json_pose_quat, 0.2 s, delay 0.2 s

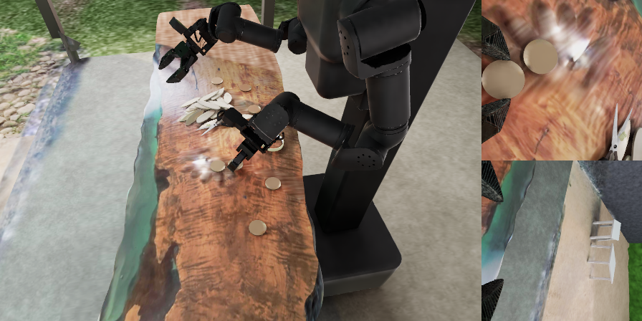R 492 -324 179, 79 24 -56, 28 -96 -1, 95. L 256 4 19, 31 -31 -90, -70 -72 0, 53. Camera 371 778 917, -11 -65 -75, -99 17 0
{"right": {"position": [0.492, -0.324, 0.179], "rotation": [0.072, -0.876, -0.121, -0.461], "gripper": 0.095}, "left": {"position": [0.256, 0.004, 0.019], "rotation": [0.085, 0.903, -0.366, 0.208], "gripper": 0.053}}

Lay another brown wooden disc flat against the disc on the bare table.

{"left": {"position": [0.257, 0.002, 0.007], "rotation": [0.082, 0.902, -0.371, 0.206], "gripper": 0.040}}
